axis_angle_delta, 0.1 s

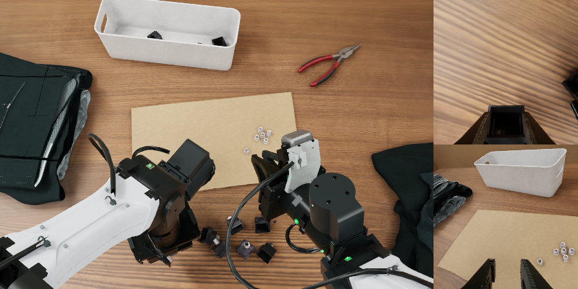R 331 -60 149, 78 53 -32, 46 -84 -27, 22. L 211 92 65, -6 1 -100, 40 -92 -3, 25. Camera 6 -7 910, 42 2 -91, 1 -100 -2

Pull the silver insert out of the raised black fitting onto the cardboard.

right position: 0.0 0.0 0.0; gripper: 2.3
left position: 4.2 -0.9 3.4; rotation: -0.95 0.07 0.29 8.2; gripper: 0.0
